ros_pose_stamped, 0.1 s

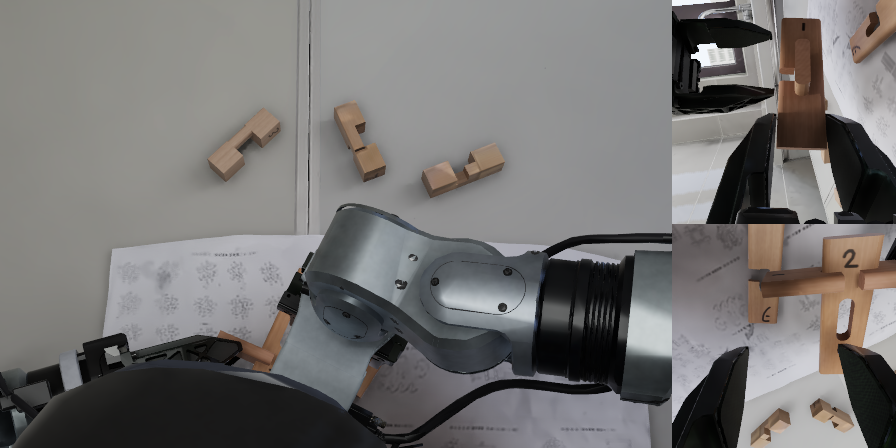R 227 -2 105, 3 9 -100, 32 94 9, 47. L 203 76 85, 45 -88 -15, 2 17 -98, 28. Camera 72 -23 737, 34 5 -94, 16 -99 0
right_pose: {position: {x: 0.2269, y: -0.0021, z: 0.1053}, orientation: {x: 0.163, y: 0.986, z: 0.047, w: 0.007}}
right_gripper: {position: 0.0472}
left_pose: {position: {x: 0.2031, y: 0.0755, z: 0.0850}, orientation: {x: -0.144, y: 0.743, z: -0.627, w: 0.184}}
left_gripper: {position: 0.0277}

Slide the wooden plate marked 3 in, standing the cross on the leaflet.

right_pose: {position: {x: 0.2298, y: -0.0262, z: 0.0824}, orientation: {x: 0.216, y: 0.976, z: 0.012, w: -0.015}}
right_gripper: {position: 0.0477}
left_pose: {position: {x: 0.2128, y: 0.1263, z: 0.0849}, orientation: {x: -0.145, y: 0.745, z: -0.624, w: 0.184}}
left_gripper: {position: 0.0000}
